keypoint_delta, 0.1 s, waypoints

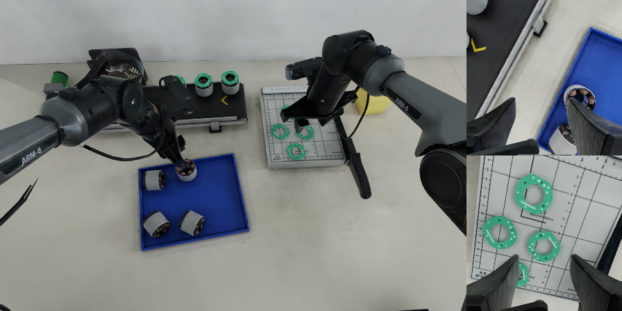R 176 545 364, -2 100 4, 95 0 30, 53. L -131 526 314, 16 95 27, 56 14 -82, 54. Camera 589, 0 89 46, 100 0 0

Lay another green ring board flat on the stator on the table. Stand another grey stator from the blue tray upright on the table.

R500500499496501500504501504 L517500472475508468499506493
